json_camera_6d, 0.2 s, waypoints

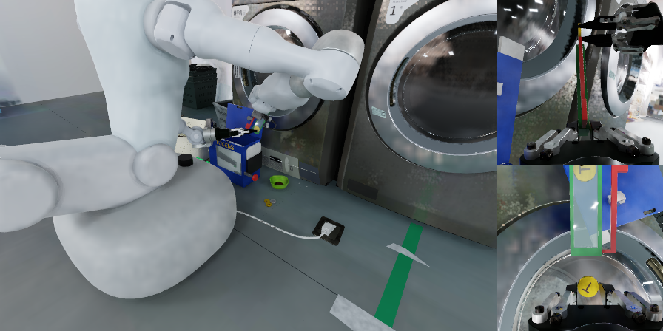R 100 -295 1099, 16 -23 96, -88 -48 2, 27. L 31 -165 1152, 98 -6 -17, -15 24 -96, 13. Camera 728, 0 -87 -49
{"right": {"position": [0.100, -0.295, 1.099], "rotation": [-0.457, 0.845, 0.278, -0.876, -0.482, 0.025], "gripper": 0.027}, "left": {"position": [0.031, -0.165, 1.152], "rotation": [-0.100, -0.970, -0.222, -0.154, 0.236, -0.960], "gripper": 0.013}}

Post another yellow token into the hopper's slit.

{"right": {"position": [0.101, -0.297, 1.100], "rotation": [-0.456, 0.844, 0.283, -0.876, -0.482, 0.025], "gripper": 0.022}, "left": {"position": [0.031, -0.165, 1.152], "rotation": [-0.099, -0.970, -0.221, -0.154, 0.235, -0.960], "gripper": 0.000}}
